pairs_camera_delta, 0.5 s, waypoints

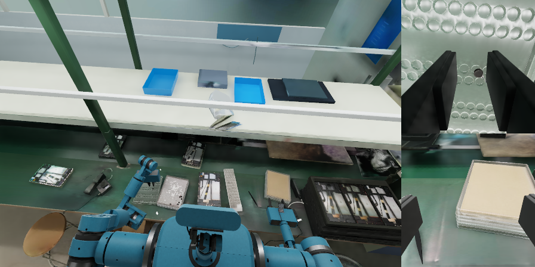R 463 417 1137, 9 -46 88, 99 7 -7, 72. L -346 358 1306, -2 68 73, 100 -2 4, 21. Camera 1252, 2 -67 -74

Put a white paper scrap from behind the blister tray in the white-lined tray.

R: position x=+0 y=+0 z=+0 rotation rx=+0.0 ry=+0.0 rz=-0.1 | L: position x=-56 y=-87 z=+74 rotation rx=+0.2 ry=-5.4 rz=-5.4 grip=+1
